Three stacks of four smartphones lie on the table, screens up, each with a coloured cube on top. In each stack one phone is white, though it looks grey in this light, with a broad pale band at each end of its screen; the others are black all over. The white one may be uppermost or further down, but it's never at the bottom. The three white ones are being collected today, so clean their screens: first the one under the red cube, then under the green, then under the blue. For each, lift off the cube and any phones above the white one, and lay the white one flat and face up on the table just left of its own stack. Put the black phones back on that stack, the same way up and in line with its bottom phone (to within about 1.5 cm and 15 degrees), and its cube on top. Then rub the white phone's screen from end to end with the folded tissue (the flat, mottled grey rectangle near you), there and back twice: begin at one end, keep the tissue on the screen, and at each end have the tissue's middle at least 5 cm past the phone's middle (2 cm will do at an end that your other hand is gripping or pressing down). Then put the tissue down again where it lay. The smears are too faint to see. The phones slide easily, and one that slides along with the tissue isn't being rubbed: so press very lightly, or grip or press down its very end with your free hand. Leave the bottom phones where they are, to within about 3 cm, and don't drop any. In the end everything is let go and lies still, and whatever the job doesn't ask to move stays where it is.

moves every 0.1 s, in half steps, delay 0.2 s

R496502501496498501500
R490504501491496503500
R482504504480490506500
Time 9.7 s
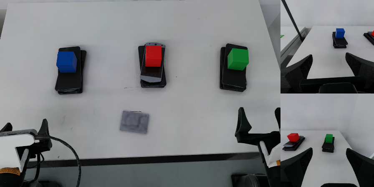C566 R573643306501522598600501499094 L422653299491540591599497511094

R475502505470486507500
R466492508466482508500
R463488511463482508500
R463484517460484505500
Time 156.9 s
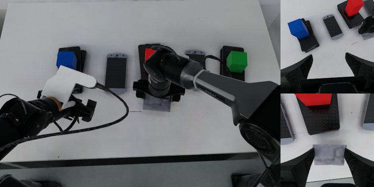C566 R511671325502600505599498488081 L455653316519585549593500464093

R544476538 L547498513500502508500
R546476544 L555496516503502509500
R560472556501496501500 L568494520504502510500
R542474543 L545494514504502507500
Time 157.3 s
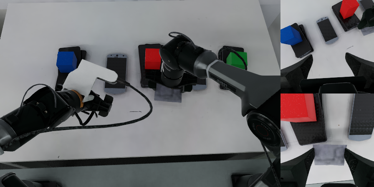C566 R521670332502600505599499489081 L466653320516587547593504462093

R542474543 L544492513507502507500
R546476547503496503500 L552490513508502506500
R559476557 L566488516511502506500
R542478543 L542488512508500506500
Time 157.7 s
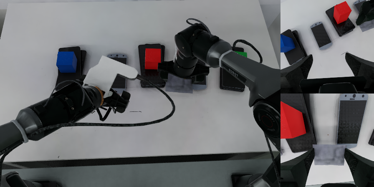C566 R529668339502600505600499491081 L477654323515587548592506461093

R541478541503496500500 L542486509510500504500
R545476548 L549484510513500504500
R558474558 L565482512514502503500
R544478544 L541482510513502504500
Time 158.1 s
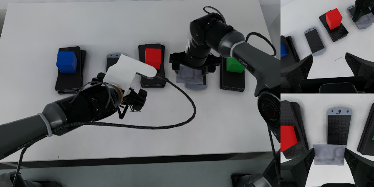C566 R538667346501600505600499492081 L487654325515585550592507461093

R521480524 L542480509513502501500
R501482510 L552478507516500502500
R494482506 L564476507517502500500
R494480506 L568476506517502500500
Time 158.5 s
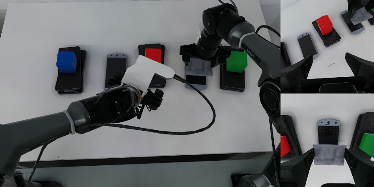C566 R545666352502600505600499492081 L497655326516584553591508460093

R494484503 L568472506517502497500
R494488503 L565470506517500497500
R496490501 L566470505518500496500
R499492501 L569468505520500494500
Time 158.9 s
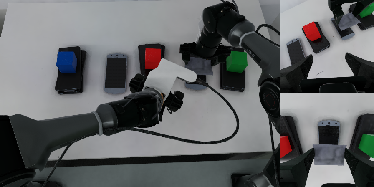C566 R545665353501600505600499493081 L511657326519581556591507459093

R500494500 L566466505520500494500
L566464505521500493500
L568460506521500493500
L565458509520500492500
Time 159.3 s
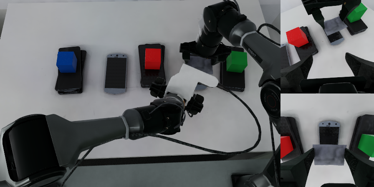C566 R544664353501600506600500493081 L527660325524577559590505457093

L565458512520500492500
L564456516521498490500
L559454517521498490500
L538446516518498493500
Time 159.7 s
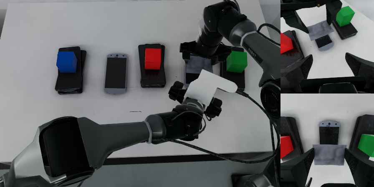C566 R544664353501600506600500493081 L541663325529574561590502456093

L524442524517498494500
L517436531517498494500
L512436535517498494500
L508434537516496496500
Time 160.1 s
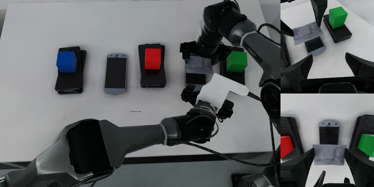C566 R544664353501600506600500493081 L550667326531572562589500455093

L505432534517496497500
L503428531516496496500
L498426530516496496500
L497426528516496496500
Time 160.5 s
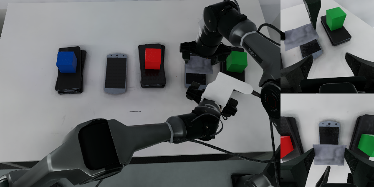C566 R544664353501600506600500493081 L554670329532570563589500454093

L498424527516496496500
L497422525514496497500
L494420523514496497500
L489418520513496496500
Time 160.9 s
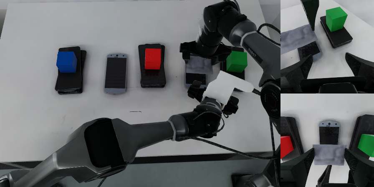C566 R544664353501600506600500493081 L555671331532570564589500455093

L484418518513496496500
L486416517513494496500
L487418515513496496500
L487416515513496496500
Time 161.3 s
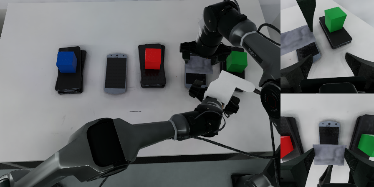C566 R544664353501600506600500493081 L556672331533570564589500454093

L489420514513496496500
L491432511511498494500
L496456507507500496500
L499482504
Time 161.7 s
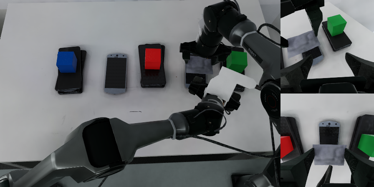C566 R544664353501600506600500493081 L555665333532568566590501456093

hold
L499508499
L499508499
L500506500
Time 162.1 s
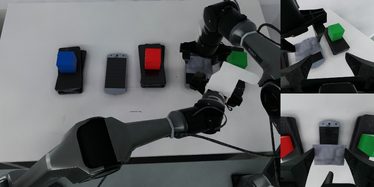C566 R544664353501600506600500493081 L555661334533565568590501456093

hold
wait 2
R499520496 L501530496
R499538493 L501558493
R500540492 L501562493
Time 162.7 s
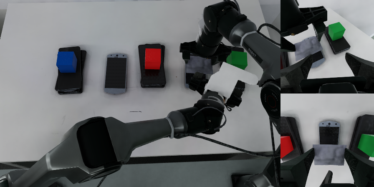C566 R544664353501600506600499493081 L554661334533566568590501456093

R499540496 L504564493
R497542497 L504560493
R499534499 L504540493
R499532496 L503542492
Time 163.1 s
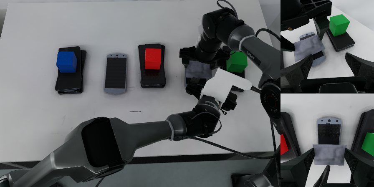C566 R545669351501600506600500493082 L554669334532565569590501457093

R499532493 L501542493
R499526493 L500536492497500503500
R500524492 L500540489494500506500
R499522490 L497538489493500507500
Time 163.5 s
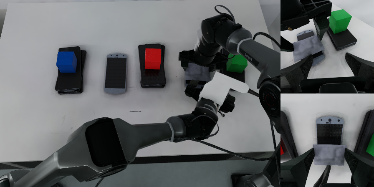C566 R545673351500600507600500493082 L554673334533565569590500456093

R500522492 L496536490491500506500
R500520492 L496532490493498504500
R500518492 L496536490491498503500
R501520490 L493542490490496504500
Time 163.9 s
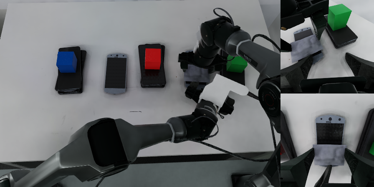C566 R544674351500600507600500493082 L554675333533566568589501455093

R500520489 L492546489489496506500
R500520489 L492550489489496506500
R501518490 L492550489489496506500
R501516493 L490550490490496504500
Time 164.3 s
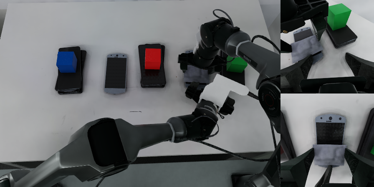C566 R544675350500600508600501493082 L555675333533566567589501454093

R501514493 L490550490490496504500
R501514493 L490550490490496504500
R503512494 L490550490490496504500
R503508497 L490550490490496504500
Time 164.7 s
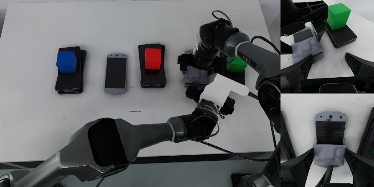C566 R544676350500600507600500493082 L555675333533566567589501454093

R501506499 L490546490490496504500
R501506499 L490546490490496504500
R501506499 L490546490490496504500
R501504499 L490546490491496503500
R501504499 L490546490491496503500
R501504499 L490546490490496504500
R501504499 L490546490490496504500
L490546490490496504500
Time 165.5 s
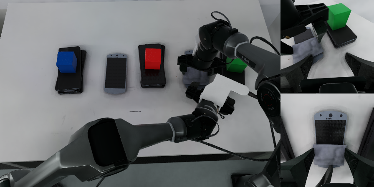C566 R544676349501600506600500492082 L555675333533566567589501454093

L490546490490496504500
L490546490491496506500
L490546490493496504500
L490546490493496504500
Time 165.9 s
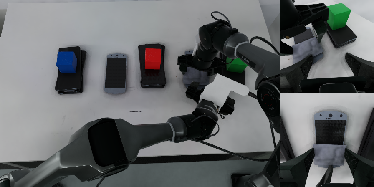C566 R544676349501600506600500492082 L555675333533567567589501454093

R500502497 L490546490490496504500
R501500501 L490546490490496504500
R503498506 L490546490491496506500
R504494516 L490546490491496506500
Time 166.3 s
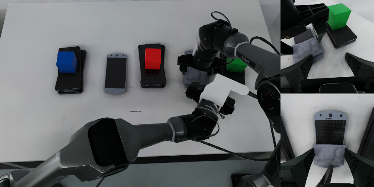C566 R544676349501600506600500492082 L555675333533566567589501454093

R505490525 L490546490491496506500
R507488544 L490546490490496504500
R508486557 L490546490491496503500
R509484564 L490546490491496503500
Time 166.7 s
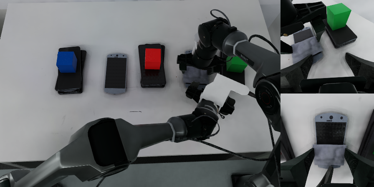C566 R544676351501600505600499493082 L555675333533567567589501454093

R509482564 L490546490490496504500
R508480565 L490546490491496506500
R507478564 L490546490491498506500
R507476561 L490546490491496506500
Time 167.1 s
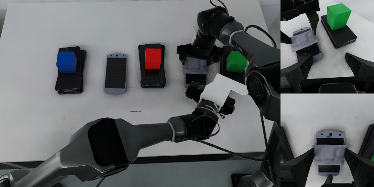C566 R545676360502600505600499493081 L555675333533567567589501455093

R505474557 L490546490491496506500
R504474547 L490546490493496504500
R504474538 L489546489491496503500
R504476524 L489546489490496504500
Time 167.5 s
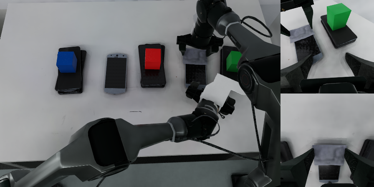C566 R545676368502600504600498493081 L555675333533567567589501454093

R504476516 L489548489491498506500
R501478501506500503500 L489546489491498506500
R500480494506500503500 L489548489491498506500
R499482476506500503500 L489546489491498506500
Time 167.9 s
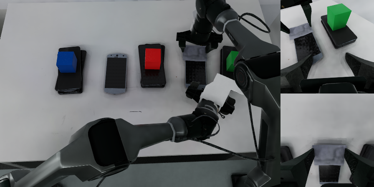C566 R545677372502600503600498493081 L555675333533566567589501455093

R497484460 L489548489491498506500
R496486448 L489546489491498506500
R495486443 L489546489491498506500
R492486441 L489548489491498506500
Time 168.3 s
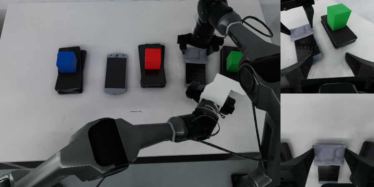C566 R545677368502600506600499494081 L555675333533566567589501455093

R492486438 L489546489491498506500
R492488441 L489546489491498506500
R493488448 L489548489491498506500
R495488460 L489548489491498506500
